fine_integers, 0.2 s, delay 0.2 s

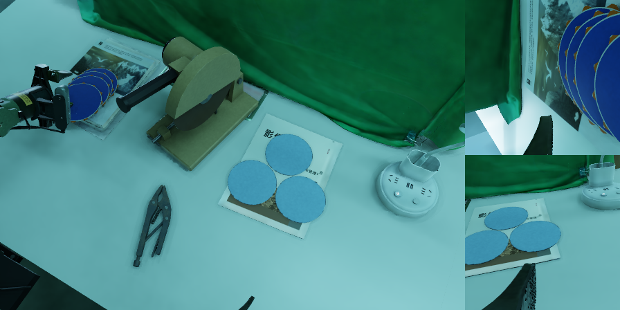R 182 -306 171, 97 -6 -23, -8 -99 -7, 100. L 400 359 111, 82 12 -55, -54 -11 -83, 71. Camera 106 -265 829, 41 23 -88, 50 -87 1
18208,-30599,17088,-24552,1578,-19455,9980,39966,35945,11066,-17439,14634,-8101,7084

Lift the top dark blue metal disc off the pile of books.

18209,-30600,17090,-24552,1577,-19457,9980,34494,34805,8408,-16637,14218,-8468,7044
